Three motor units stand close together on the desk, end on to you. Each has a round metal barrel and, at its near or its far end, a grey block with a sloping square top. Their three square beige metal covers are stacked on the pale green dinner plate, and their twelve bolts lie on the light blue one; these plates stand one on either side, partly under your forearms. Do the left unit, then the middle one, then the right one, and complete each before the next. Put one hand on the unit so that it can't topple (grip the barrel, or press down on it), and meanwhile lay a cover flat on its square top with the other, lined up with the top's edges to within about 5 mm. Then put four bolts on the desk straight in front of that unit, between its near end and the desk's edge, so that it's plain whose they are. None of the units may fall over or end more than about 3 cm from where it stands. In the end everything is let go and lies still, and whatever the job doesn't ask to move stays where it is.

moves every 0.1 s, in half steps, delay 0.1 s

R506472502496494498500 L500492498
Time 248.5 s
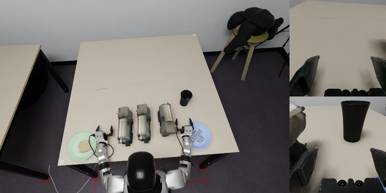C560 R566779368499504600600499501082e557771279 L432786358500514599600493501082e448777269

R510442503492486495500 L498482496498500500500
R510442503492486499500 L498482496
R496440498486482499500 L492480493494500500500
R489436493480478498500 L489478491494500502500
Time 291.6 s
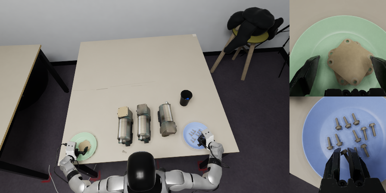C560 R588786334469577555587500549011e583741270 L397789324514563576599499483081e423749259

R498490504
R498490504
R500494504
R500496502
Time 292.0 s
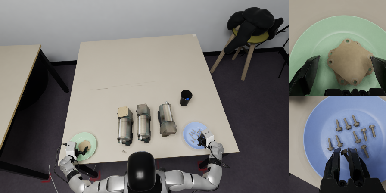C560 R588785334468577556587500549011e583741270 L397789324514563576599499483081e423749259

hold
hold
hold
hold
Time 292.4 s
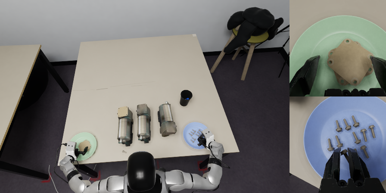C560 R588785334468576556587501549011e583740269 L397789324514563576599499483081e423749259

hold
R474490500500490500490
R446482496502482500490
R425484490502478502490
R417486489502480502490
R417488489504482502490
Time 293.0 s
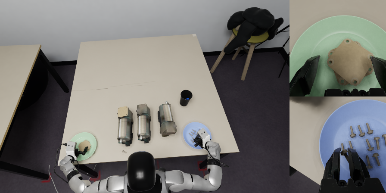C560 R577783333462576552581501559011e583739267 L397789324514563576599499483081e423749259

R417492487504482502490
R417496485504484502490
R417500483502486502490
R417502481500486502490
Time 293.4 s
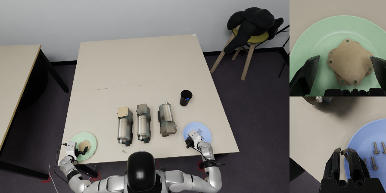C560 R564782331457575550575500566011e583738265 L397789324514563576599499483081e423749259

R417502481500488502490
R417506479500488504490
R418508477500488504490
R418510477498490502490
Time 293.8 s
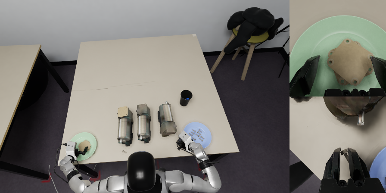C560 R548781328451574547569499573011e583740266 L397789324514563576599499483081e423749259

R418512475498490502490
R418514473496490502490
R418516471496490502490
R418516471494492502490
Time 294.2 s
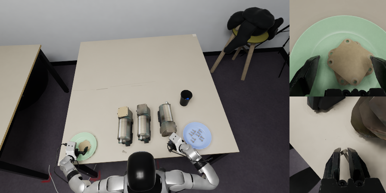C560 R535781326448573545565498576011e582744270 L397789324514563576599499483081e423749259

R418518469494492500490
R418520468494492500490
R420522466492490497490
R420522466492492497490
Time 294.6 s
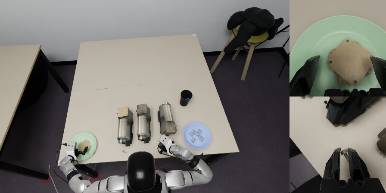C560 R521782323446572543561499579011e577751278 L397789324514563576599499483081e423749259

R420522468494492498490
R420522466494492498490
R422522468496492496490
R422522470494492496490
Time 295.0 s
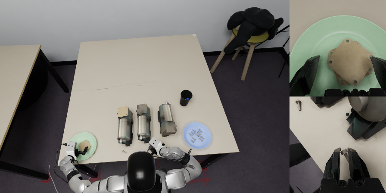C560 R504784319444572541559500581011e566761287 L397789324514563576599499483081e423749259

R422520470496492496490e437522539
R420520472496492496490e437516535
R418520471496494498490
R414520469496494498490
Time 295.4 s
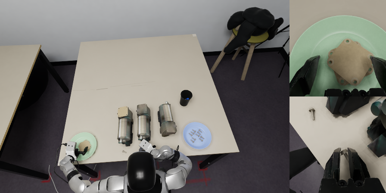C560 R491787316444573538557500582011e554766293 L397789324514563576599499483081e423749259

R418520473498494496490
R420518478500494496490
R425518482
R449514486
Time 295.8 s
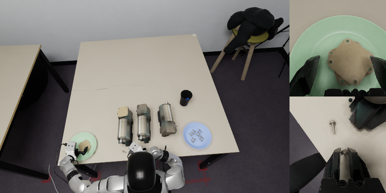C560 R479789313444575536555502583011e543768295 L397789324514563576599499483081e423749259

R455512488
R455510488504496500490
R449506486504494500490
R457506489504494500490
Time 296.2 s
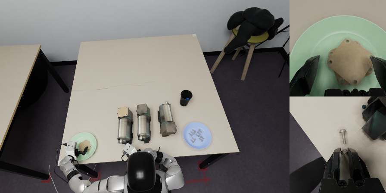C560 R472792312445576536556501583011e537769295 L397789324514563576599499483081e423749259

R469500490504494500490
R475500490504496502490
R473500488504496502490
R471500488504496502490
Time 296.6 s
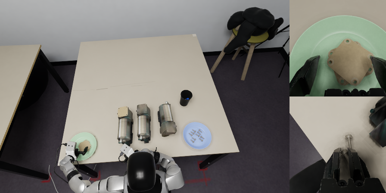C560 R468794311446576536556501583011e533769295 L397789324514563576599499483081e423749259

R471502488504496502490
R473500490504496502490
R471500490506494502490
R475496490506494502490
